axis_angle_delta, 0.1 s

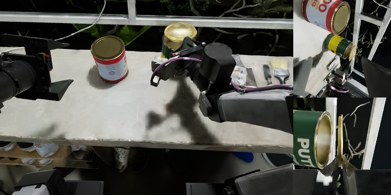R 425 -117 177, 90 41 -14, 13 5 99, 6. L 278 200 241, 82 -11 -57, 56 -7 82, 87. Camera -9 -7 586, 50 2 -87, 2 -100 -1

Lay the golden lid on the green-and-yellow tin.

right position: 0.1 -0.1 -0.4; rotation: -0.36 0.15 -0.92 0.3; gripper: 0.0
left rotation: 0.76 0.20 -0.62 0.1; gripper: 8.7
